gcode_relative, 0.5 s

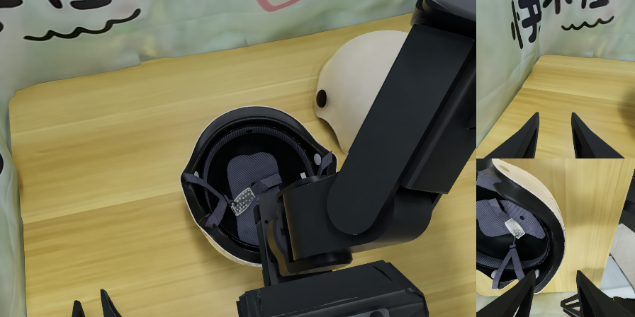R 162 -12 197, -1 15 -99, -100 7 2, 44. L 150 244 119, 96 19 -22, 20 -98 0, 34. Camera 120 45 726, 30 -6 -95, -21 -98 0

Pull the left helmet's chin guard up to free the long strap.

T1 G91 G1 X57.2 Y-11.9 Z-1.5 A-13.1 B-0.4 C16.4 S45.4
